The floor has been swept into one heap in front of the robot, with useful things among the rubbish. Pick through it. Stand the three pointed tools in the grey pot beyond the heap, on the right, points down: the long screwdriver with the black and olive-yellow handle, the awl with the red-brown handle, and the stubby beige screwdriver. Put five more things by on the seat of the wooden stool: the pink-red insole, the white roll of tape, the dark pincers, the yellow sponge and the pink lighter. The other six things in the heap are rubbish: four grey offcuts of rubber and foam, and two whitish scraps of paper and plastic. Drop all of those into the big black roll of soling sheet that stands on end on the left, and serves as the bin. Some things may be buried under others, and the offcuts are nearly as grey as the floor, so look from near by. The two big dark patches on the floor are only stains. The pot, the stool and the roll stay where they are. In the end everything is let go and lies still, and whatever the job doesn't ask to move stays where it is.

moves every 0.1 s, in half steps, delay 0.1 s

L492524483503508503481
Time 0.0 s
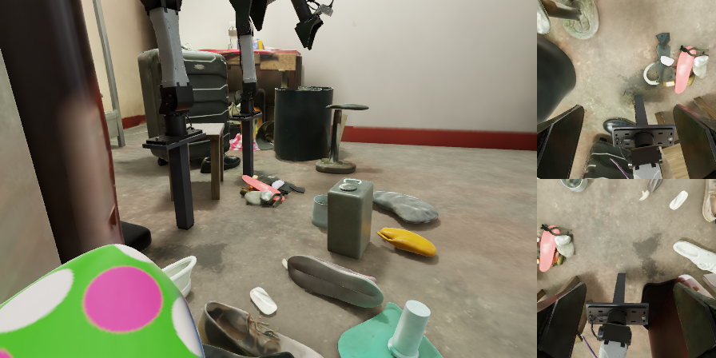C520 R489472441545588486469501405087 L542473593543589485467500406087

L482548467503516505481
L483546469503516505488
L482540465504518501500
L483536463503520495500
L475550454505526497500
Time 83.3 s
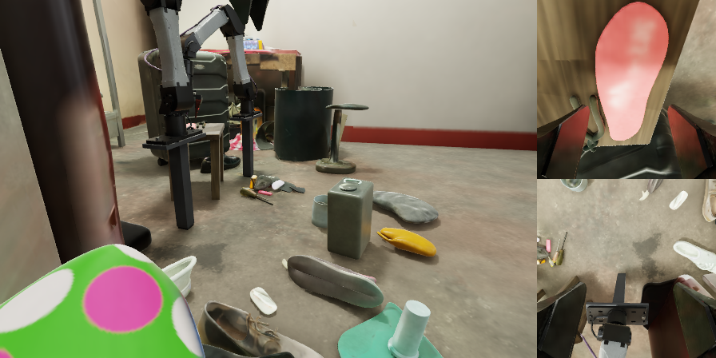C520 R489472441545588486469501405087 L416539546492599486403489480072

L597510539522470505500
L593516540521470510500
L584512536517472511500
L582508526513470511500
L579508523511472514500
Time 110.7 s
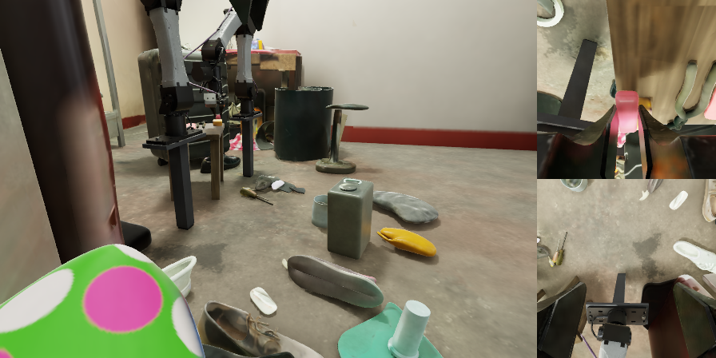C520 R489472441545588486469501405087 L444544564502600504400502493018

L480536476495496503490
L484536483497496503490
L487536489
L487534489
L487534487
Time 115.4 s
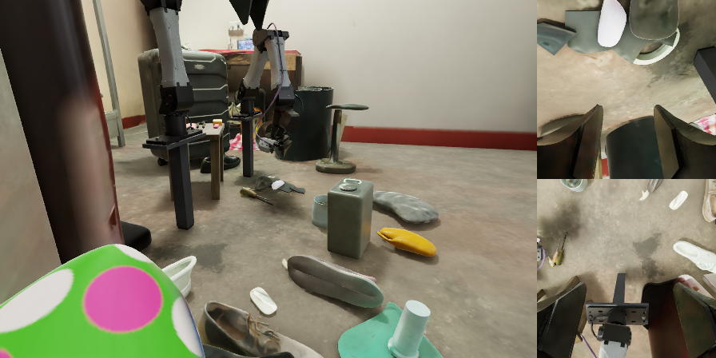C520 R489472441545588486469501405087 L508582555489597519410482539049

L521534495498510502500
L520532497498508502500
L521526493497506503500
L522520491496504501500
L521518491
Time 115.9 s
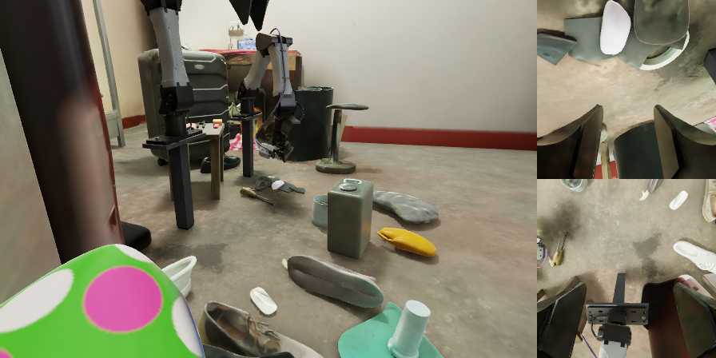C520 R489472441545588486469501405087 L509588556488597521412480543049

L519518492
L517518494
L517516494
L517508494
L517504494
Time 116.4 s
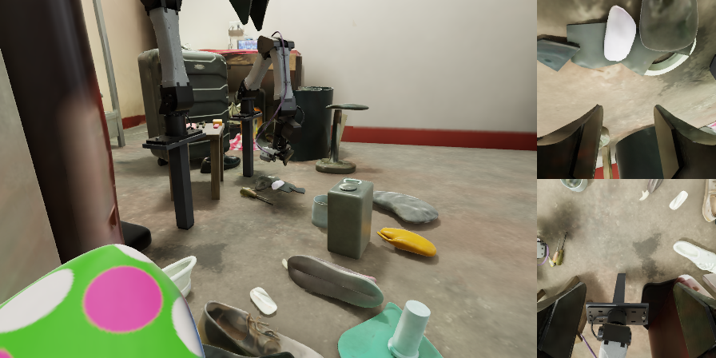C520 R489472441545588486469501405087 L510592556489597520412481543049

L515500493
L515500494
L513500495
L513500495
L509500496
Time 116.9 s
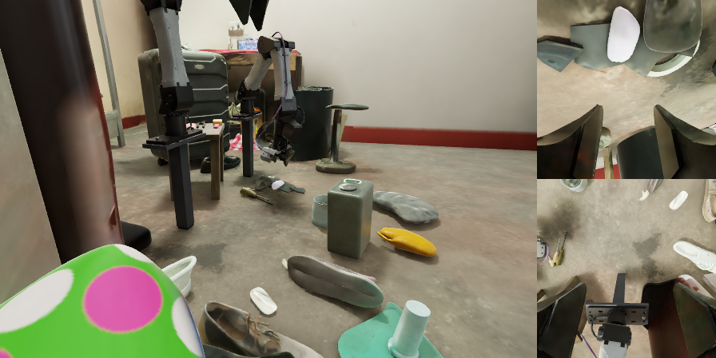C520 R489472441545588486469501405087 L511592556489598519412482544049

hold
L497498505
L495498507
L495498507
L495498507
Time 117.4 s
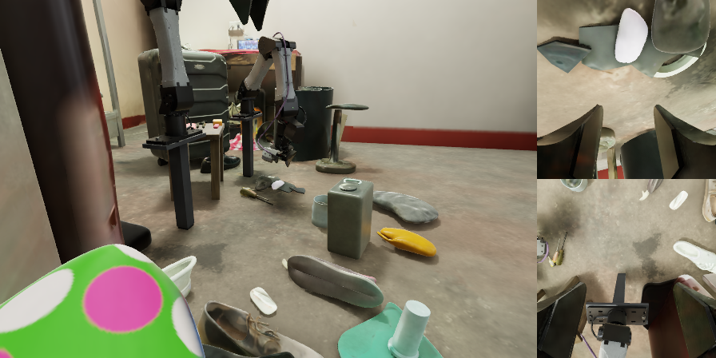C520 R489472441545588486469501405087 L513592554490598518412482545049

L495498505
L497498505
hold
hold
hold
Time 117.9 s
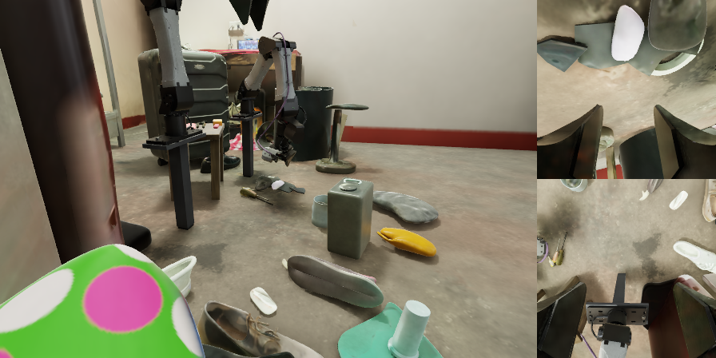C520 R489472441545588486469501405087 L512592555489597519412481544049

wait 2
L499528504500508500500
L496554509500514500500
L495574513498520500500
L501580506493524497500
L506574492490520494500
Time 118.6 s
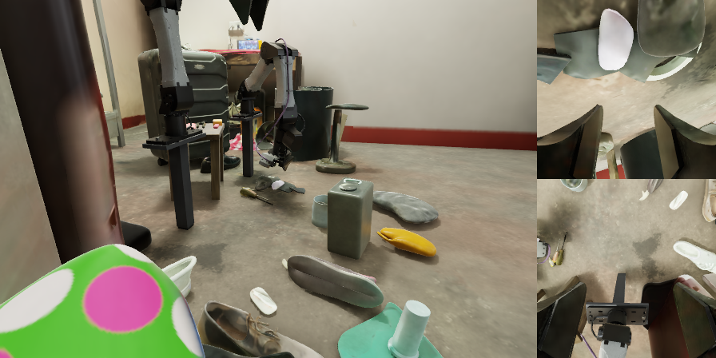C520 R489472441545588486469501405087 L510600560486596524416476548049

L508568488488514492500
L508558482488510492500
L509550477488506491500
L512532473488506491500
L511518475490504492500
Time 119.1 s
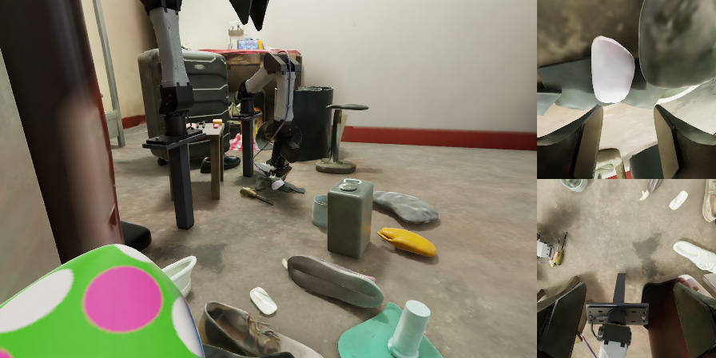C520 R489472441545588486469501405087 L509611562487596524418476552049

L509508477492504492500
L508506480492504494500
L506504482492504494500
L505504485493504495500
L501512487495504495500
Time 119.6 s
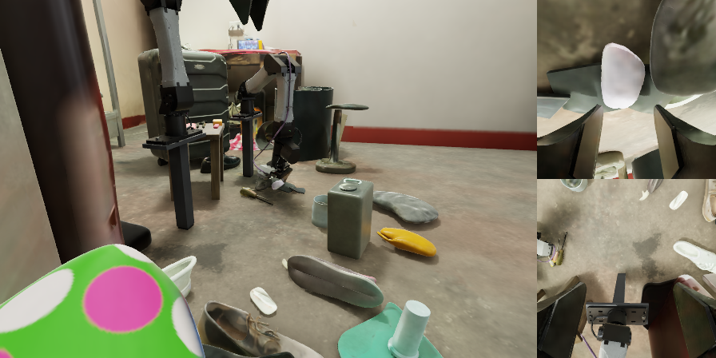C520 R489472441545588486469501405087 L510612560489597522418478553049

L499518494
L496524501
L495526503
L500518498
L503508493
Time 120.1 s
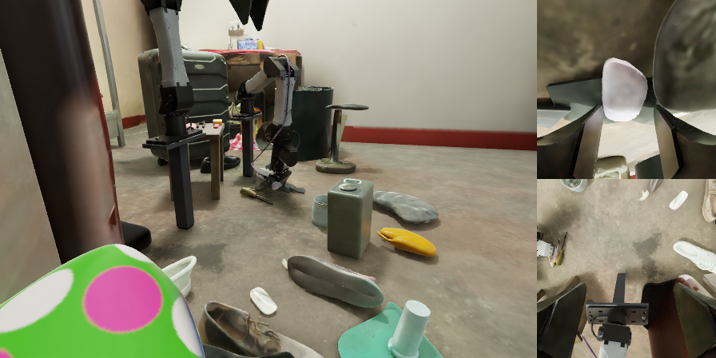C520 R489472441545588486469501405087 L509616561490597522419480555049

L502504491498500498460
L502504491498500498460
L504504491496500499465
L506506488496500499471
L506504490496500499471
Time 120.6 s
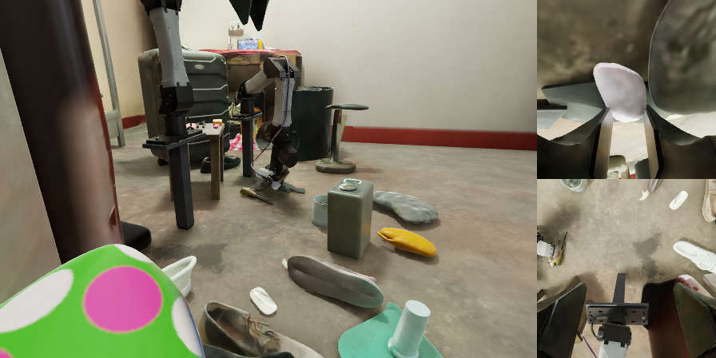C520 R489472441545588486469501405087 L509616561490597523419479555029

L506504490496500499471
L506492490
L506480490
L506458490
L504438491
L505410493
L505390493
L499374504
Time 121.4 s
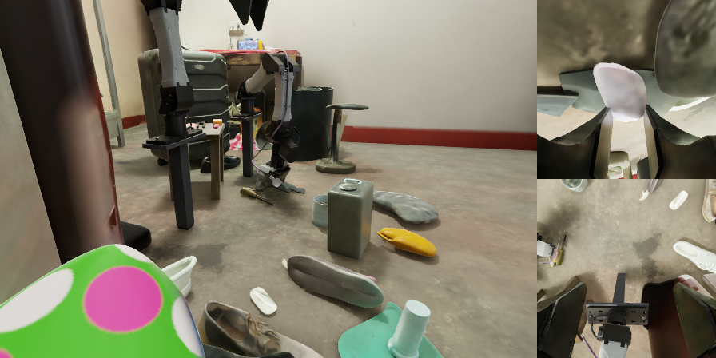C520 R489472441545588486469501405087 L511610558493598518419483556029

L488366521509500504490
L484398528512500508490
L479434536514498509490
L476466540514498509490
L475474543514498509490
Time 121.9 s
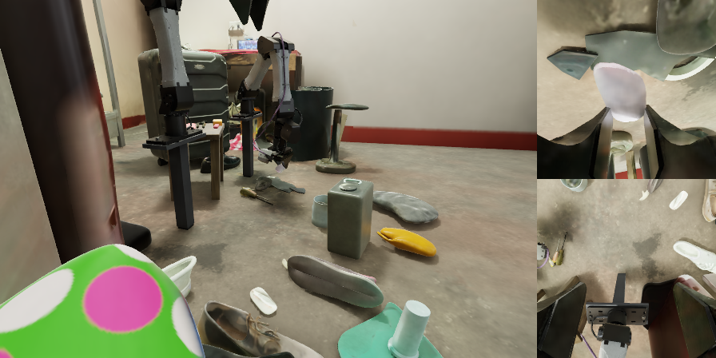C520 R489472441545588486469501405087 L513595554495599515418487556029

L478476538514500507490
L479476536512500508490
L486476528510500506490
L491480516507498505490
L495486507
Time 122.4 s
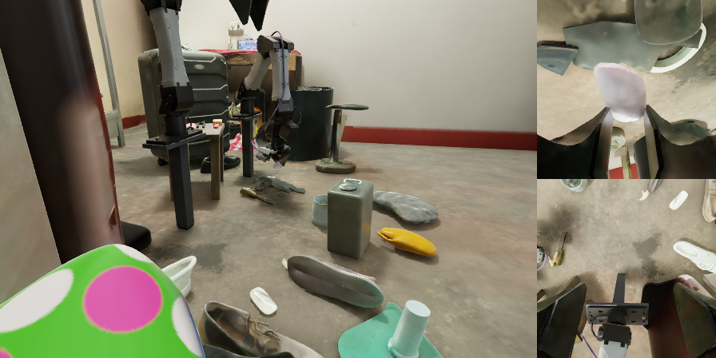C520 R489472441545588486469501405087 L510593559492598519419482555029

L497494505
hold
hold
L503502495
L503502495
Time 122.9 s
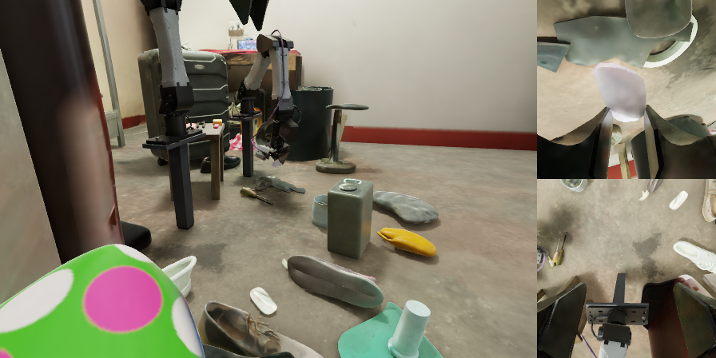C520 R489472441545588486469501405087 L510592560490597522419480555029

L503502495
L503502495
L503502495
L503502493
L503502495
L503502495
L503502495
L503502495
L501502496
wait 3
L506470507500496498490
L509440514500494498490
L518408541499482494490
L522390577501470494490
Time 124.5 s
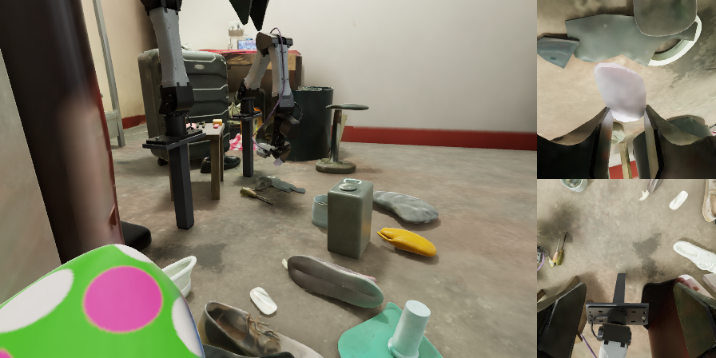C520 R489472441545588486469501405087 L512587558492598518418484555029

L516392615507460496490
L508402632509456496490
L499410640511456495490
L492414643511454495490
L492418642509454496490
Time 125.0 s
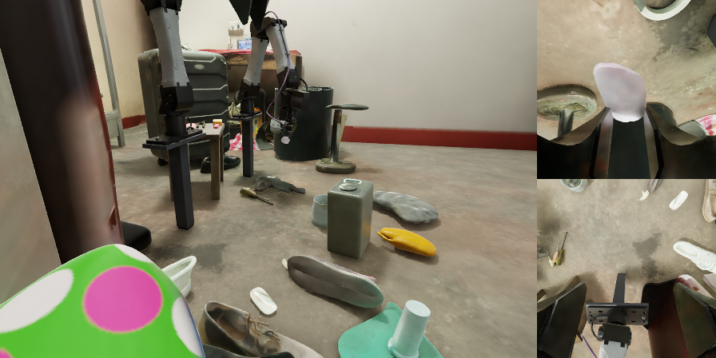C520 R489472441545588486469501405087 L518566575496599511405493530029

L489422640509454496490
L489422638507456496490
L488422636506458499490
L488420634506464499490
L488420628504468499490
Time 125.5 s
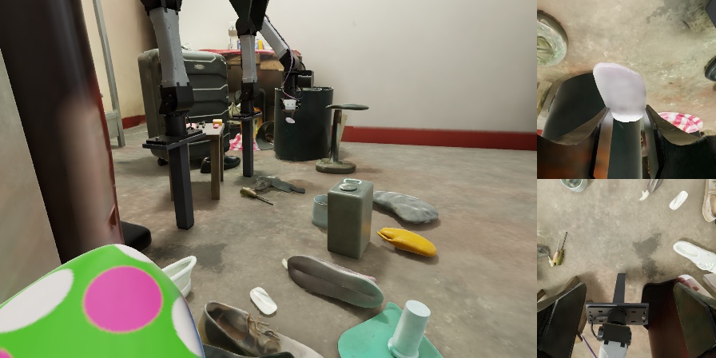C520 R489472441545588486469501405087 L522549600502600508400503491029

L496412618503472497490
L508404613501474494490
L507402611500474492490
L502404608498474492490
L502408606496474491490
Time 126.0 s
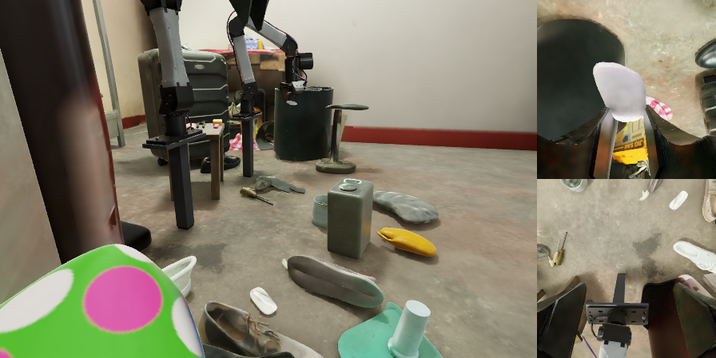C520 R489472441545588486469501405087 L523533623507599510407510464029

L505410601493474489490
L510420604489472488490
L514432604487470489490
L515456593485474489490
L516470580485478489490
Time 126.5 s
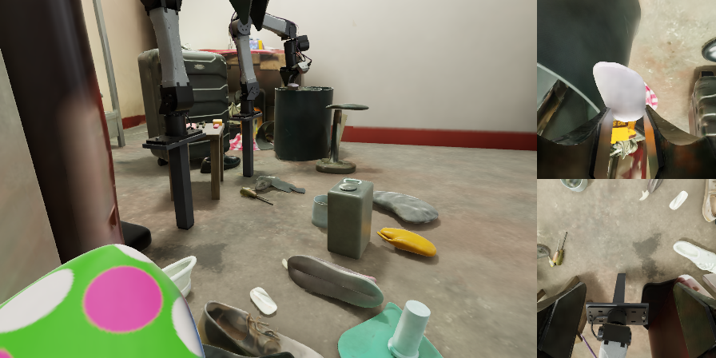C520 R489472441545588486469501405087 L525512650515598512424520438029

L519478572485482489490
L518488549488490492490
L521496555490488490490
L522502561487484489490
L527502580489478486490
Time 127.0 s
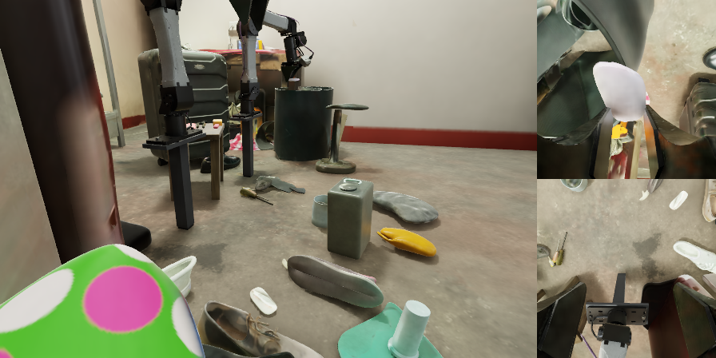C520 R489472441545588486469501405087 L527507664519598510436520426029

L523504563491484488490
L524510558491484488490
L527514566488480484490
L531516579488476482490
L528524576488476484490
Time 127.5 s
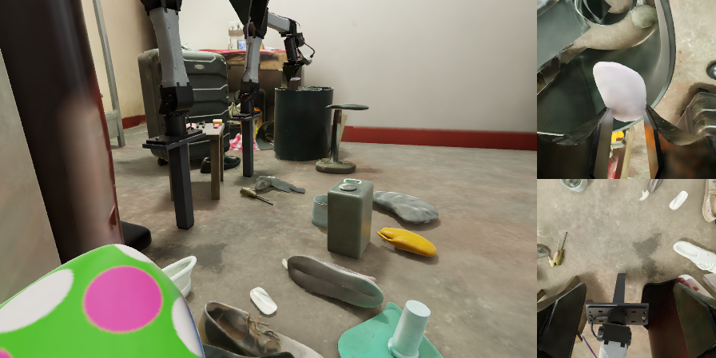C520 R489472441545588486469501405087 L529507678524597509448520417029

L527524562491480486490
L529520553493482485490
L527518547494486485490
L523514538497490486490
L520516534497492488490
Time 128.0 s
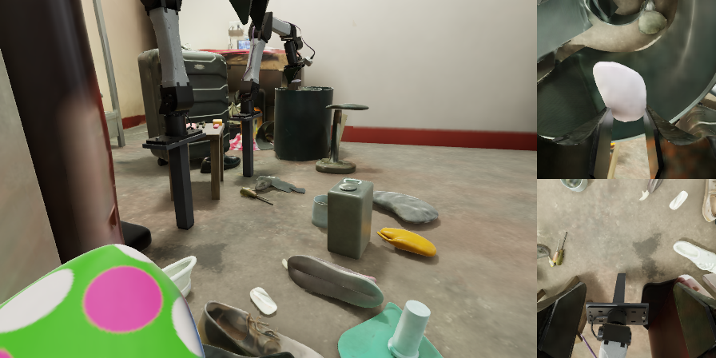C520 R489472441545588486469501405087 L531511687527596507460518410029

L522514534499492488490
L523514538499492488490
L523516538499492488490
L524516540499492488490
L524516540499492488490
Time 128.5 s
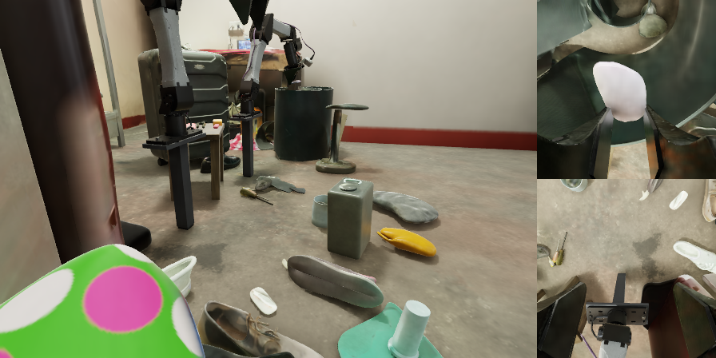C520 R489472441545588486469501405087 L532512689529596506464516408029

L523514538502494489490
L520512532502496489490
L518510527502498491490
L518508525502498491535
L520508524502498491535
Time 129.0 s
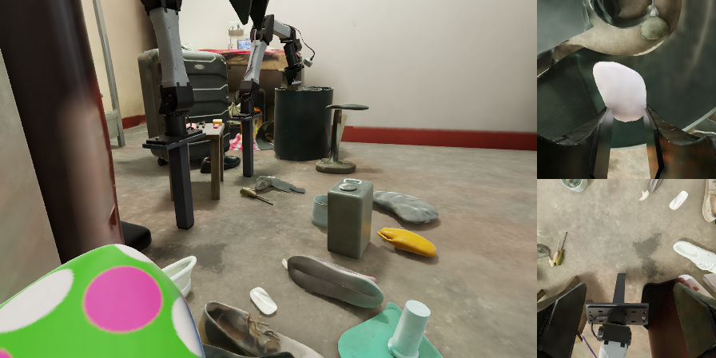C520 R489472441545588486469501405087 L532513691530595506467516407030

L518510523502498491532
L515510519503500493500
L509506514
L506502507
L505500503
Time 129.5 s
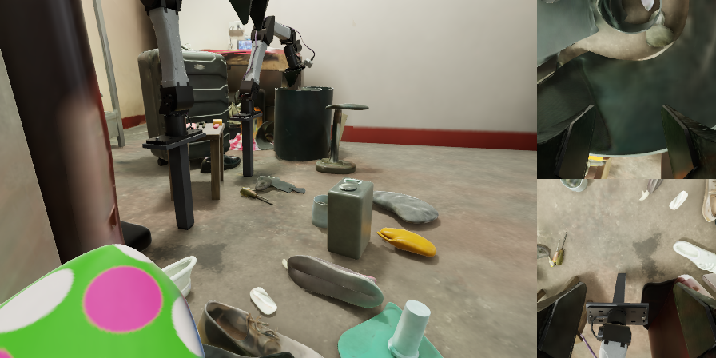C520 R489472441545588486469501405087 L534514694533594507468518407064

hold
hold
hold
hold
hold
L493492471499506504523
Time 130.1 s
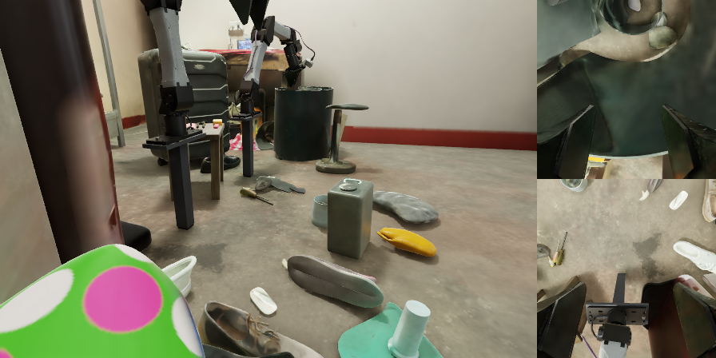C520 R489472441545588486469501405087 L535514694534594507468519407064

L487484442500512508523
L486484440500512508514
L479478419503516512500
L477470407507520513500
L469472392506524517500
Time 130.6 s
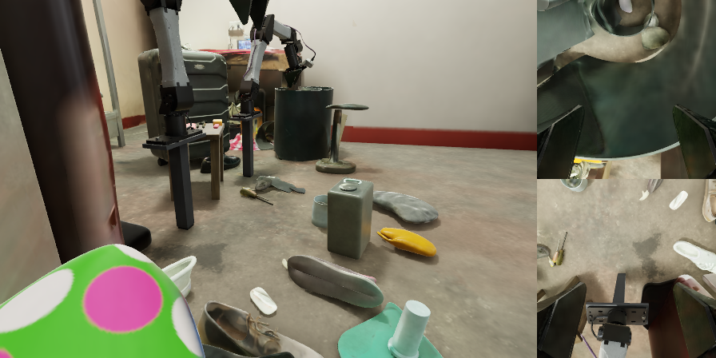C520 R489472441545588486469501405087 L534514690533594505465517408086

L467478391508524517500
L463488392506524519500
L457500393505524521500
L461500421506518517500
L459506421506518519500
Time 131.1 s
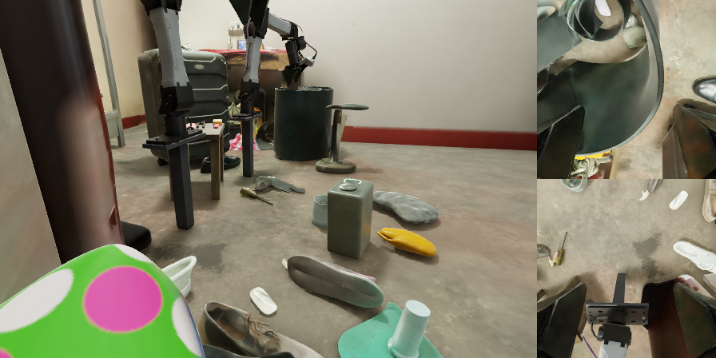C520 R489472441545588486469501405087 L533511671528596503452517414086

L458512417506520519500
L457518403507522521500
L465510426507518515500
L464512432509516514500
L462520433509516514500
